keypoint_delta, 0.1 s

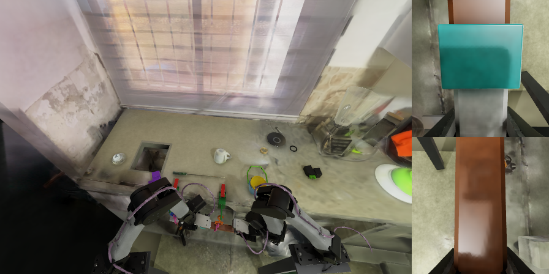R 169 1029 222, -58 81 14, 15 -6 99, 30. L -60 1007 256, 19 98 3, -16 7 -98, 30. Camera 875, 0 77 64, 100 0 0

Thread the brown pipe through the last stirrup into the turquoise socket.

R503501500505503510502505488 L497501499497501511493503490
